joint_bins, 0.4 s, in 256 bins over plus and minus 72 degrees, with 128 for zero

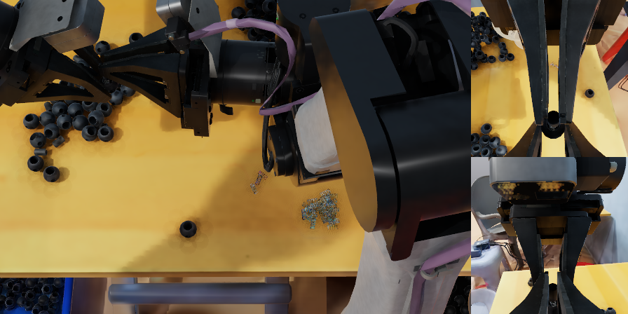R joints 12 98 27 70 -73 0, 273 35 186, 8 100 0, 100 -8 -2, 6. L joints -1 96 67 -65 51 95, 275 55 156, -6 -78 -62, -100 7 1, 16. Camera -150 -74 755, 50 0 -87, 0 -100 0

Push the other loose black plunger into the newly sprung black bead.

128 130 129 128 127 127 0 128 128 128 128 128 128 0
